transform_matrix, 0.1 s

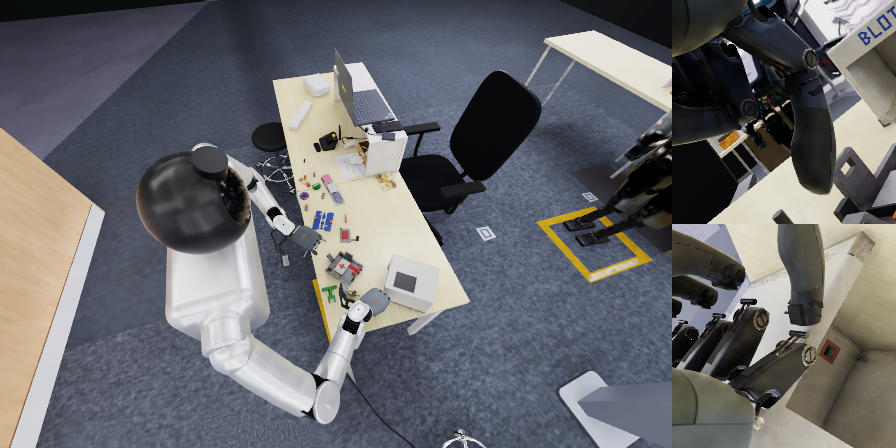R 407 -217 41, 14 -14 -98, 83 55 4, 27, tips 22 90 50, 6 144 131, -22 87 78, -43 102 82, -63 120 75. L 258 61 94, 42 -1 -91, -51 83 -24, 28, tips 20 -59 62, 15 -135 136, -18 -101 59, -38 -117 63, -56 -130 67. Camera 177 -462 1081, 19 52 -83, 94 -34 0
right matrix: -0.535 0.833 0.138 0.407 0.823 0.551 -0.136 -0.217 -0.189 0.041 -0.981 0.041; gripper: 0.027; thumb: 0.022 0.090 0.050; index: 0.006 0.144 0.131; middle: -0.022 0.087 0.078; ring: -0.043 0.102 0.082; little: -0.063 0.120 0.075
left matrix: -0.753 -0.508 0.418 0.258 -0.563 0.826 -0.011 0.061 -0.340 -0.243 -0.908 0.094; gripper: 0.028; thumb: 0.020 -0.059 0.062; index: 0.015 -0.135 0.136; middle: -0.018 -0.101 0.059; ring: -0.038 -0.117 0.063; little: -0.056 -0.130 0.067

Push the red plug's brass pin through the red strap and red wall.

right matrix: -0.539 0.831 0.138 0.407 0.820 0.555 -0.138 -0.216 -0.191 0.039 -0.981 0.036; gripper: 0.026
left matrix: -0.752 -0.509 0.418 0.259 -0.564 0.826 -0.009 0.061 -0.341 -0.242 -0.908 0.094; gripper: 0.034; thumb: 0.020 -0.059 0.063; index: 0.014 -0.135 0.136
